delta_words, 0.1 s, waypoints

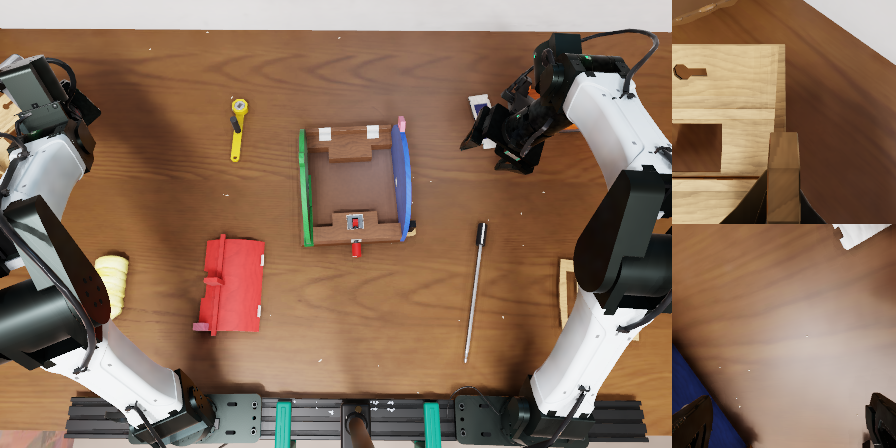R 256 710 369, -33 94 8, 86 34 -38, 72. L -469 651 426, -54 58 61, 70 -10 71, 3. Camera 786, 0 95 32, 100 0 0

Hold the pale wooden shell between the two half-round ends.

R right 22 down 13 away 33 tipaway 6 ccw 15 tipright 10 close 1 L right 2 down 4 away 15 tipaway 12 ccw 13 tipright 3 close 3
